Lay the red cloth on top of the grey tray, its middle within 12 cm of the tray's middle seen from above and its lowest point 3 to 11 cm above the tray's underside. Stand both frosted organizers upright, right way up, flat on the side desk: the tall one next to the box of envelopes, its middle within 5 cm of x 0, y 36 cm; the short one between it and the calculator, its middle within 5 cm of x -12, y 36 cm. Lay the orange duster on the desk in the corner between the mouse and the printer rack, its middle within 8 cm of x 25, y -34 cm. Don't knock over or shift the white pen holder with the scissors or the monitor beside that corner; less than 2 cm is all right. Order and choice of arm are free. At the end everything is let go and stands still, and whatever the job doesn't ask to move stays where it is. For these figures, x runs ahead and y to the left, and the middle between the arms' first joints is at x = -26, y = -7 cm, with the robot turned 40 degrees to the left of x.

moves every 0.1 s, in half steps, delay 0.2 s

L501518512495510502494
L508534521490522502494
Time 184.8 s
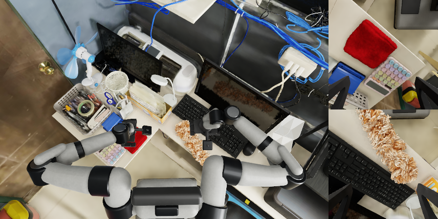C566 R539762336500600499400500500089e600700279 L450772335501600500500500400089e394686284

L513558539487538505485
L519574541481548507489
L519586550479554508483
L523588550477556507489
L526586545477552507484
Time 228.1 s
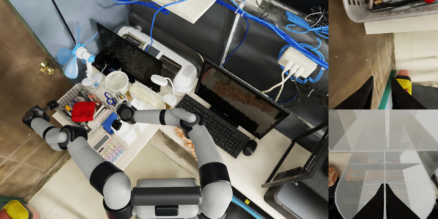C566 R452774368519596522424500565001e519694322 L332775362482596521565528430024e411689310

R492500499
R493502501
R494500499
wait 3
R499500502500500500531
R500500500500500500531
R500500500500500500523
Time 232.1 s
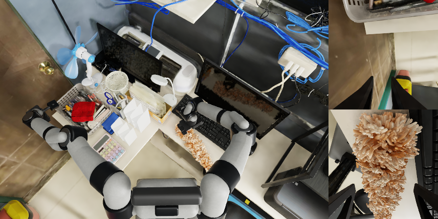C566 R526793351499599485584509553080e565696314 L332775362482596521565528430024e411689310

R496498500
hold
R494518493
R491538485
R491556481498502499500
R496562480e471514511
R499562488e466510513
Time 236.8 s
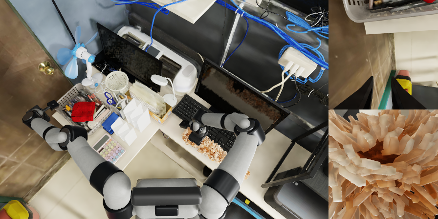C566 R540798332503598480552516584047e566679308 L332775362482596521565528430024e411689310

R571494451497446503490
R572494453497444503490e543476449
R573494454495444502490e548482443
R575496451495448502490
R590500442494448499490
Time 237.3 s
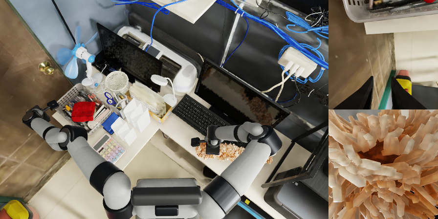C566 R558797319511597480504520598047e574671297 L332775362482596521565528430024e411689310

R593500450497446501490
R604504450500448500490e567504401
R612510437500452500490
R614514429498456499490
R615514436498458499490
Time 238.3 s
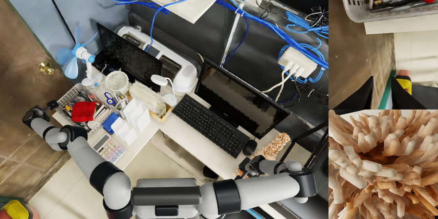C566 R605804293525596491434524571047e590672270 L332775362482596521565528430024e411689310

R504544495
R499526506
R493508515e505510498
R497500512e504502491
hold
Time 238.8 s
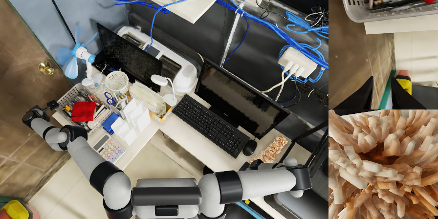C566 R605812292525596491433524570047e592678274 L332775362482596521565528430024e411689310

R503500493
R503500497
hold
hold
hold
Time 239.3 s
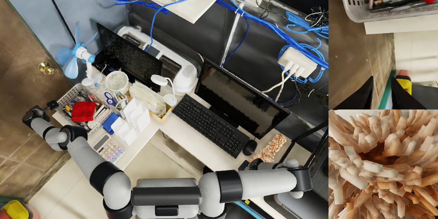C566 R605812293525597492433523570047e592679273 L332775362482596521565528430024e411689310

R500500500500500500524
R499500502500500500524
R499500502500500500521
hold
hold
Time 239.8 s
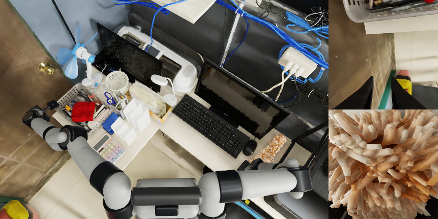C566 R605812292525597492433523570068e592678272 L332775362482596521565528430024e411689310

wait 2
R494476504
R489452506
R483418514
R480400511e495446390
R481394518e492456382
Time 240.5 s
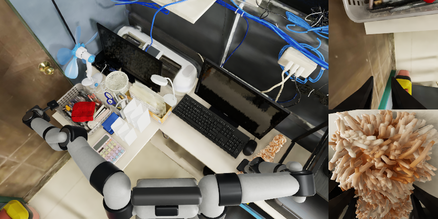C566 R602803293525596491432524569068e592673265 L332775362482596521565528430024e411689310

R488398512
R490430493
R492446507
R491472511
R493490506
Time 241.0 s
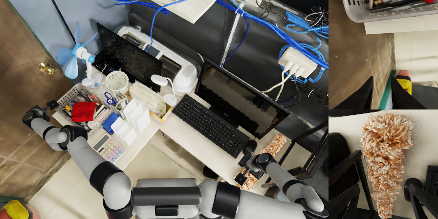C566 R599782296526596491433525570068e590665245 L332775362482596521565528430024e411689310

R497500497
R497500497
R496500498
R496502498
hold
hold
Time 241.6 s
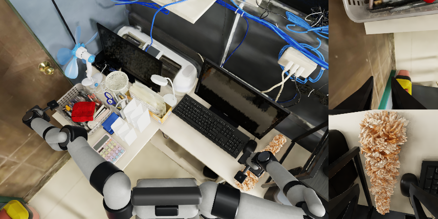C566 R598780297525596492432524570068e589665244 L332775362482596521565528430024e411689310

hold
hold
hold
hold
hold
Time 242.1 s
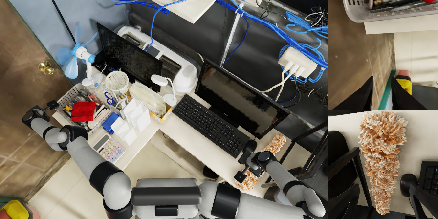C566 R598780297525596492432524570068e589665244 L332775362482596521565528430024e411689310

hold
hold
hold
hold
hold
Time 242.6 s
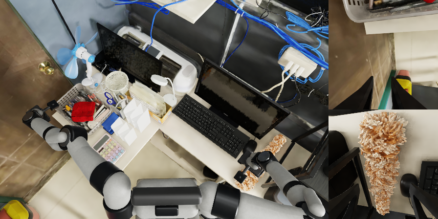C566 R598780297525596492432524570068e589665244 L332775362482596521565528430024e411689310

hold
hold
hold
hold
hold
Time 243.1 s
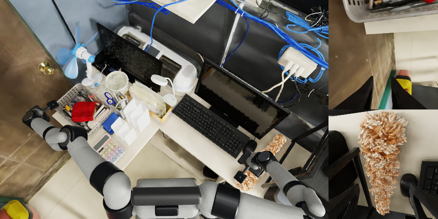C566 R598780297525596492432524570068e589665244 L332775362482596521565528430024e411689310

done
